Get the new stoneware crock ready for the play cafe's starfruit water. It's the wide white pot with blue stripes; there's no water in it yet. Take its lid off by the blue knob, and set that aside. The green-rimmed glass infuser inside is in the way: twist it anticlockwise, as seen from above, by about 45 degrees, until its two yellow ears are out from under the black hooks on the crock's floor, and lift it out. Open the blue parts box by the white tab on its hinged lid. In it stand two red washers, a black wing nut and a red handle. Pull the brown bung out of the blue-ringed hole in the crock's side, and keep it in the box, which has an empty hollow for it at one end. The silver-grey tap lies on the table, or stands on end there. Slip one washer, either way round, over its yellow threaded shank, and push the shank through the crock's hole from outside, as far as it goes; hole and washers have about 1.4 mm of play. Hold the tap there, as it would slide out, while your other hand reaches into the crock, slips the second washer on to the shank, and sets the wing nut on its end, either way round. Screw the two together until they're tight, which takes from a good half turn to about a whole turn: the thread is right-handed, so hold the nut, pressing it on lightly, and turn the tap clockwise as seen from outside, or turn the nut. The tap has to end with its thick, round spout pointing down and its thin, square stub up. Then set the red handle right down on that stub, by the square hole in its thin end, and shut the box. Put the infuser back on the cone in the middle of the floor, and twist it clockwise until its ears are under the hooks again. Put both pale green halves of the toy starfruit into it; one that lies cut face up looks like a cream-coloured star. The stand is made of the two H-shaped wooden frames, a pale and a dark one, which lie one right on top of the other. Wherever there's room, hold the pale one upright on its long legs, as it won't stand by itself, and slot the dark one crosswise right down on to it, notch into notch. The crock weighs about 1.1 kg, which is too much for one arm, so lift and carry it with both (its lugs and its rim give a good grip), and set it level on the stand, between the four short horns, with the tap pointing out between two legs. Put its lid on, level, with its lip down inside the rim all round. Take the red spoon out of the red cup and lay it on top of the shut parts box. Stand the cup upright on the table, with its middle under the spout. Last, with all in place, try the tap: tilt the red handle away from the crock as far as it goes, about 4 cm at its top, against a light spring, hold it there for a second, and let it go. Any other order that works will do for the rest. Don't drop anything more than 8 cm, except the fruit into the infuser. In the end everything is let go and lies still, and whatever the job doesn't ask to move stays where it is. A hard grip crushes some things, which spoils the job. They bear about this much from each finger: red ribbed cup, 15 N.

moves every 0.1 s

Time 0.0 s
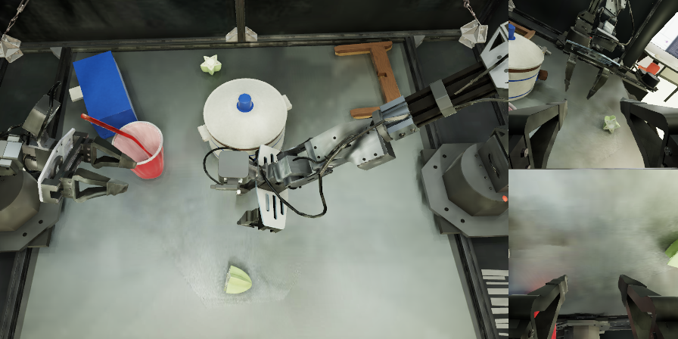C564 R486679319439579498497494400054 L452652321599513495498546589055

R500494504500501499492 L503502497501501503494
R501487509501502498492 L507504495502501505494
R500475517502504497495 L514507489504503509500
R497461522502505498500 L519508485504504512500
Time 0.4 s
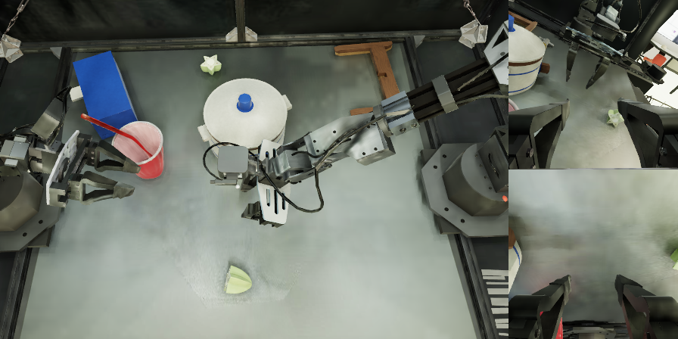C564 R488678322444583501494497400047 L454655320598522495495543590050

R496462520501504499500 L516507487503504510500
R496460521501505499500 L517507486503504511500
R496458522501505498500 L519508486504504512500
R496456522501505498500 L519509484503504512500
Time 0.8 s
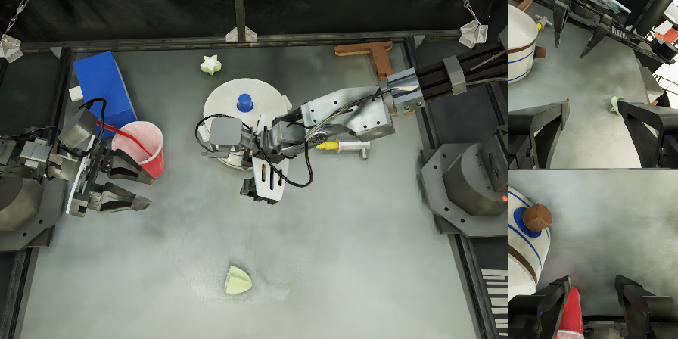C564 R488668330449586505488499401047 L460660316593537492492539592050

R497455524500506498500 L520510483502504513500
R498454525500506497500 L521511482502505513500
R498456525500506497500 L521509482502505512500
R498460529499506497500 L523511481501506513500
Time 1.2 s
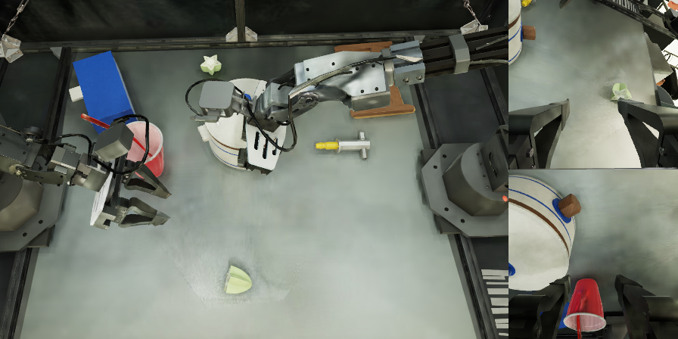C564 R488657339456590509481501402047 L465667311584553489490536593050

R499464533498506496500 L524514479500507515500
R499473529498506496500 L521509482499506512500
R499486532498506494500 L518507484499505510500
R498492520498503496500 L515503487496505506500
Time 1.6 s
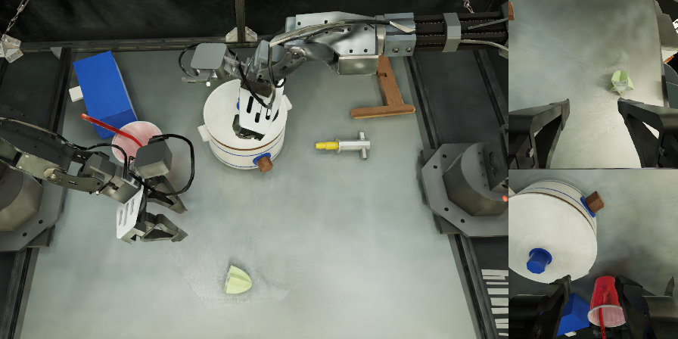C564 R488651349464593510475500403047 L471673305573567484490533594050

R499496526498504496500 L519505484494506507500
R498497526498505496500 L521505486492504508500
R499501535497506494500 L525508483490504509500
R499502535497506493500 L525509482490505509500
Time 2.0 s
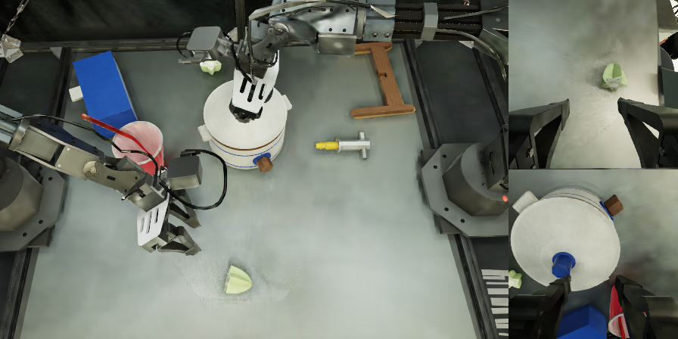C564 R489654359473596509469500405047 L476679300563573474492539592050

R499502532497506494500 L523507483491506507500
R499499523498504496500 L521504485492505505500
R498497515 L519501487492505503500
R497496510499501500500 L516499489493504502500
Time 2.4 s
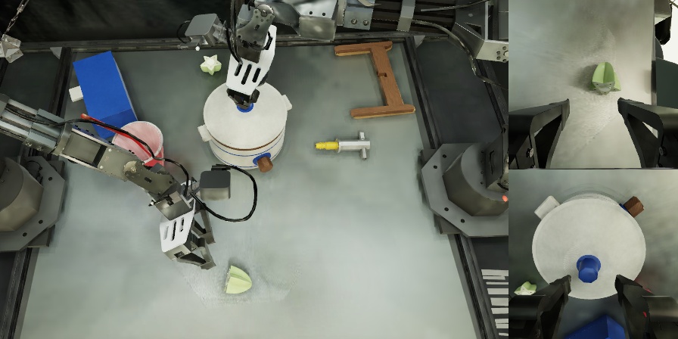C564 R490656367480598507465500406047 L481684294554576463494547588050

R496495508500501500500 L514497491494503501500
R497495507 L513495493496503499500
R497494506 L511494495497503499500
R497493504 L510493496497502498500
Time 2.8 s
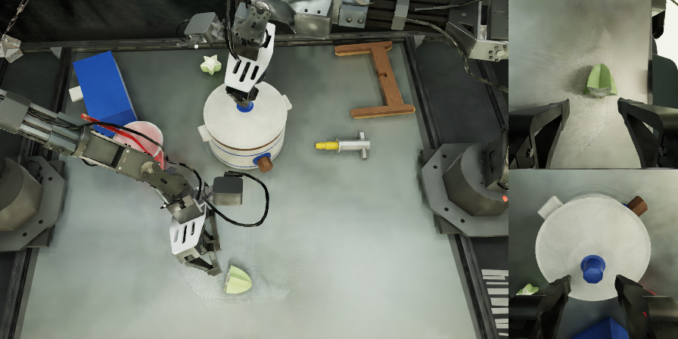C564 R490657369482598507464500407047 L483686292550576458495551586050

R497492504 L510493496497502498500
R496492503 L511493495496502498500
R496492503 L511493495496502499500
R498494502 L509492497497501498500
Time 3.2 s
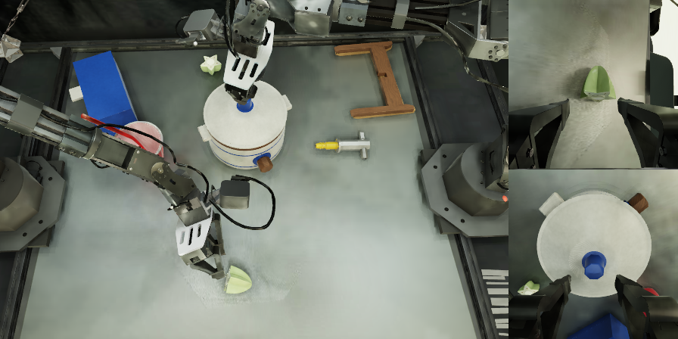C564 R489656369481598508464500407047 L485687290548575454496554584050

R499496501 L507490499498501498500
R499497501 L506489500499501497500
R500498500 L506489500499501497500
L506490501499500497500
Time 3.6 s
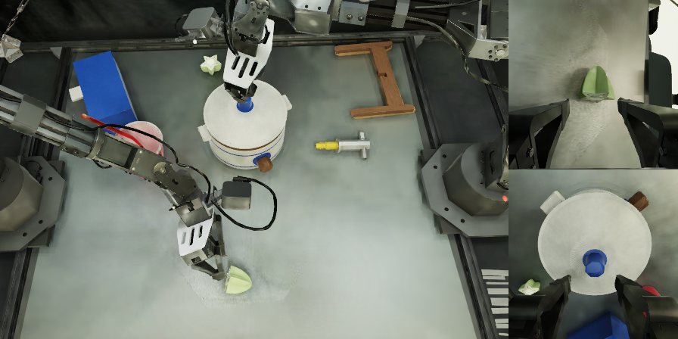C564 R489655370480598508464500407047 L485687289548574453497555584050

L506489501500500497500
L505490501
L504492501
L502494499
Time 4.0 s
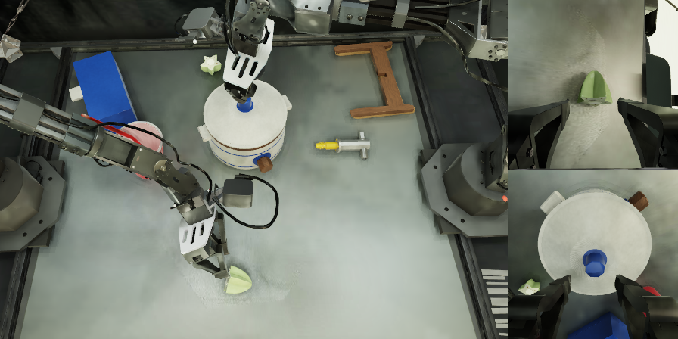C564 R489655370480598508464500407047 L486685290549574453498555584050

L501496500
L500497500
hold
hold
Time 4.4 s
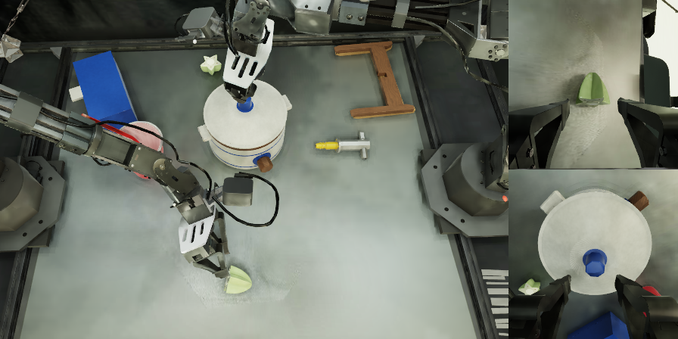C564 R489655370480598508464500407047 L487684290550573453498555584050

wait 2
R500502499 L501502498
R500506499 L503504497499501500500
R500514498 L505507494
R499518498499500499500 L506513492
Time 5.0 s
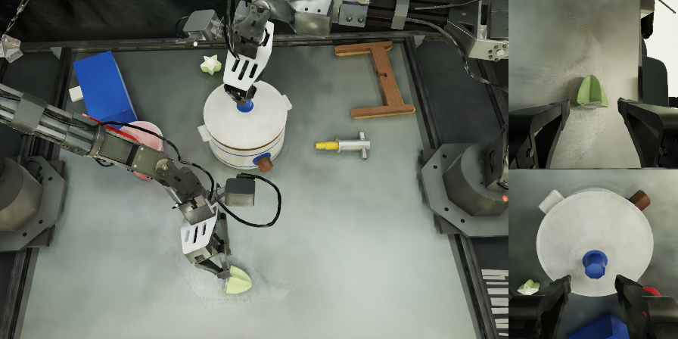C564 R488657370479598508464500407047 L488685289550572453498556583050

R500514498 L503512493
R500516498 L503512492
R500520499 L503512490
R500521499 L503512489
